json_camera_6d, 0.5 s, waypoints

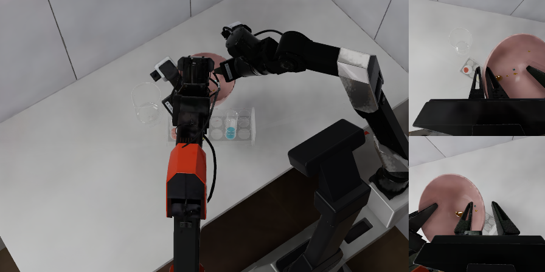R 50 -170 1430, -51 -3 86, 80 -40 46, 38. L -56 -102 1396, -23 -19 95, 80 -60 7, 7. Camera 1393, 0 -47 -88
{"right": {"position": [0.050, -0.170, 1.430], "rotation": [-0.326, -0.917, -0.229, 0.795, -0.397, 0.458], "gripper": 0.038}, "left": {"position": [-0.056, -0.102, 1.396], "rotation": [-0.560, -0.775, -0.293, 0.796, -0.602, 0.070], "gripper": 0.007}}

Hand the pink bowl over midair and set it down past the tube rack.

{"right": {"position": [0.048, -0.170, 1.433], "rotation": [-0.332, -0.914, -0.234, 0.790, -0.405, 0.461], "gripper": 0.000}, "left": {"position": [-0.056, -0.102, 1.395], "rotation": [-0.561, -0.773, -0.297, 0.795, -0.602, 0.067], "gripper": 0.000}}
